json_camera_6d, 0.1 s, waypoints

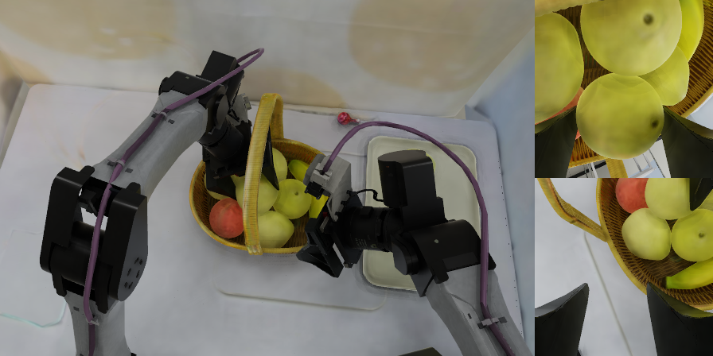R 65 93 728, -77 0 64, 47 -68 56, 55. L -21 15 842, 42 41 80, 90 -28 -33, 73. Camera 864, 2 -40 -92
{"right": {"position": [0.065, 0.093, 0.728], "rotation": [-0.437, -0.735, -0.519, 0.471, -0.678, 0.564], "gripper": 0.055}, "left": {"position": [-0.021, 0.015, 0.842], "rotation": [-0.088, -0.866, 0.492, 0.901, -0.280, -0.332], "gripper": 0.073}}

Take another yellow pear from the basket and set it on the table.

{"right": {"position": [0.066, 0.093, 0.729], "rotation": [-0.436, -0.739, -0.513, 0.471, -0.673, 0.570], "gripper": 0.055}, "left": {"position": [-0.061, 0.006, 0.799], "rotation": [-0.084, -0.931, 0.355, 0.909, -0.217, -0.355], "gripper": 0.055}}
